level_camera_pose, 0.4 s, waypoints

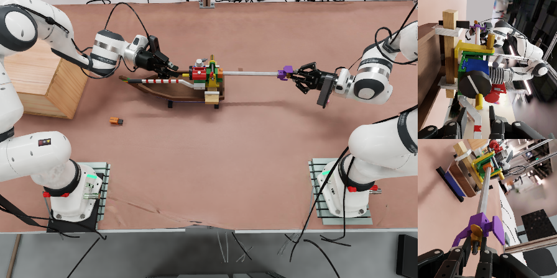R 338 872 640, -88 22 42, 2 -87 49, 18. L -138 854 640, 89 -7 -45, 1 -99 16, 34. Camera 1027, 0 93 37, 100 0 0
R585718410412522542502413549018 L466714410589493455501401516034

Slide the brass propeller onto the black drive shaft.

R585718410412522542502413549000 L475713406589492455500401517034
